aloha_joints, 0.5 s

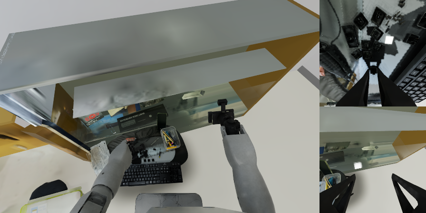R joints 7 -8 1 97 1 -40 1, 586 -278 346, 77 -6 -63, 3 -99 14, 89. L joints 6 14 -21 -48 -50 23 46, 419 266 12, 1 1 -100, -92 -39 -1, 20. Torso joints -240. Base. Camera 161 61 1088, 53 0 -85, 0 -100 -1
[0.111, 0.249, -0.368, -0.834, -0.870, 0.399, 0.795, 0.22, 0.119, -0.143, 0.010, 1.688, 0.009, -0.690, 0.011, 0.99, -0.240, 0.000, 0.000, 0.000]

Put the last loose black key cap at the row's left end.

[0.103, 0.249, -0.366, -0.869, -0.869, 0.412, 0.810, 0.11, 0.119, -0.143, 0.010, 1.688, 0.009, -0.690, 0.011, 0.99, -0.240, 0.000, 0.000, 0.000]
